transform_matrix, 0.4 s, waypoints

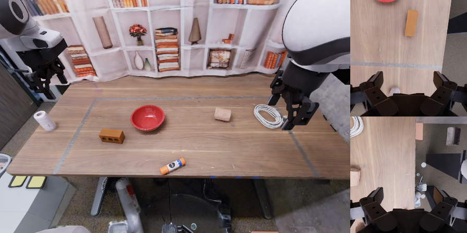R 336 -258 314, 0 0 -100, -100 2 0, 85. L 491 433 286, -1 -1 -100, -100 -2 1, 85. Camera 26 19 638, 68 1 -73, 0 -100 -1
right matrix: -0.017 -1.000 -0.005 0.336 -1.000 0.017 -0.005 -0.258 0.005 0.005 -1.000 0.314; gripper: 0.085
left matrix: 0.025 -1.000 -0.011 0.491 -1.000 -0.025 -0.007 0.433 0.007 0.011 -1.000 0.286; gripper: 0.085

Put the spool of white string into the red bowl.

left matrix: 0.012 -1.000 -0.024 0.551 -1.000 -0.012 0.004 0.593 -0.004 0.023 -1.000 0.196
